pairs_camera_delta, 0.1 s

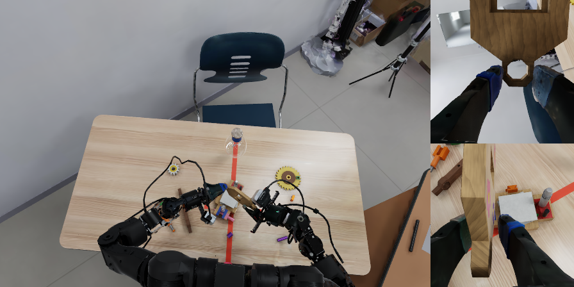R 107 210 1072, -71 -14 69, 57 -69 44, 17. L 31 151 1060, 89 -30 33, -20 40 89, 26. Camera 1249, 1 -44 -90

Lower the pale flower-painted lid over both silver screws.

R: position x=+0 y=+0 z=+0 rotation rx=+0.1 ry=-0.2 rz=+0.1 grip=-17 | L: position x=+0 y=+0 z=+0 grip=-26
